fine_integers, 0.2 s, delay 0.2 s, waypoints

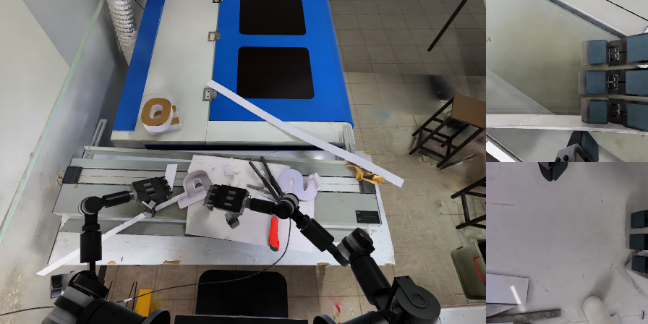R 410 69 62, -9 -29 -95, -82 -52 24, 114, tips -111 -42 144, -160 -171 130, -135 -194 129, -110 -214 121. L 441 417 21, -29 41 -86, 90 -20 -40, 8, tips -113 74 123, -88 86 118, -63 102 116, -42 121 110. Camera 34 2 1273, 47 1 -88, 3 -100 1
40957,6888,6178,24951,-13408,803,11400,-11124,-4183,14367,-15989,-17149,12968,-13538,-19432,12902,-10958,-21420,12085,44140,41659,2080,-20935,-15622,-189,806,-11326,7448,12277,-8790,8574,11783,-6332,10196,11608,-4154,12060,10967

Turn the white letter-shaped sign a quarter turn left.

40862,6792,6331,24989,-13395,715,11383,-11115,-4293,14326,-15994,-17154,12966,-13538,-19433,12902,-10974,-21442,12089,44204,41487,2667,-20046,-17832,405,4255,-11245,6594,13039,-10777,11157,13112,-8297,12950,12999,-5972,14812,12336
